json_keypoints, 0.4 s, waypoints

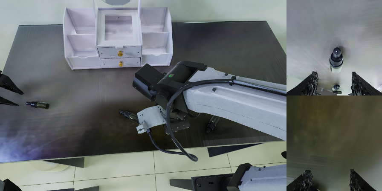R 209 -127 67, 8 -19 -98, 98 22 3, 45. L 318 371 57, -13 -54 -83, 97 -23 0, 41. Camera 54 -1 567, 44 -8 -90, -8 -100 5
{"right": {"points": [199.6, -104.1, 184.4, 176.9, -133.8, 65.8, 240.4, -119.7, 68.0]}, "left": {"points": [332.8, 435.9, 156.9, 347.1, 364.0, 57.1, 288.0, 378.0, 57.1]}}

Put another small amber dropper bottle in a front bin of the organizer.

{"right": {"points": [136.5, -185.8, 183.5, 157.7, -253.8, 82.1, 203.0, -212.0, 82.3]}, "left": {"points": [332.8, 435.9, 157.0, 346.9, 364.1, 57.3, 288.2, 378.0, 57.2]}}
